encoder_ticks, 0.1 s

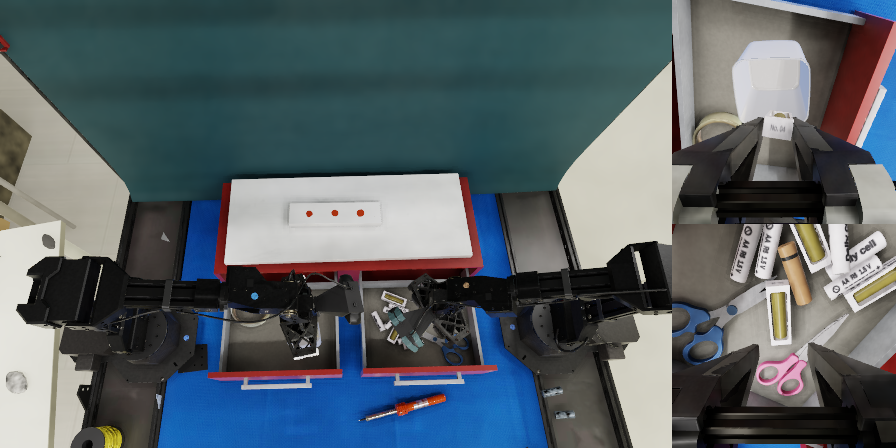R joints -6 -6 40 2 54 -38, 25 -185 78, -1 4 -100, 85 52 1, 36. L joints 0 2 11 -1 75 -10, -3 97 175, -1 -4 -100, -98 -18 1, 18. Camera -158 30 1012, 41 0 -91, -2 -100 0
1982,1976,2503,2068,2661,1611,36,2050,2070,2168,2038,2903,1940,18

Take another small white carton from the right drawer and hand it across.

1977,1990,2514,2072,2658,1601,36,2057,2082,2180,2038,2907,1936,4
